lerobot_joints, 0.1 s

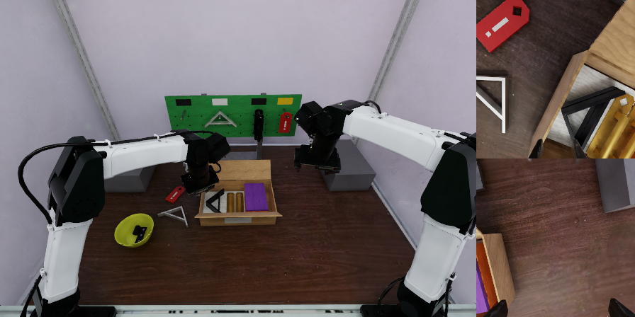R joints 30 105 98 -69 11 38, 362 -237 186, 30 -6 -95, -17 -98 1, 84. L joints -44 120 103 -63 -15 -71, 346 122 107, 28 8 -96, 45 -89 7, 24. Camera -162 2 664, 77 0 -63, 0 -100 0
{"right_j1.pos": 29.5, "right_j2.pos": 104.6, "right_j3.pos": 98.3, "right_j4.pos": -69.5, "right_j5.pos": 11.4, "right_j6.pos": 37.9, "right_grip.pos": 89, "left_j1.pos": -44.2, "left_j2.pos": 120.5, "left_j3.pos": 102.6, "left_j4.pos": -62.9, "left_j5.pos": -14.7, "left_j6.pos": -71.0, "left_grip.pos": 25}

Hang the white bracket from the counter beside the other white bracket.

{"right_j1.pos": 29.5, "right_j2.pos": 104.6, "right_j3.pos": 98.3, "right_j4.pos": -69.5, "right_j5.pos": 11.4, "right_j6.pos": 37.9, "right_grip.pos": 88, "left_j1.pos": -40.1, "left_j2.pos": 116.6, "left_j3.pos": 96.5, "left_j4.pos": -64.2, "left_j5.pos": -8.3, "left_j6.pos": -81.5, "left_grip.pos": 27}
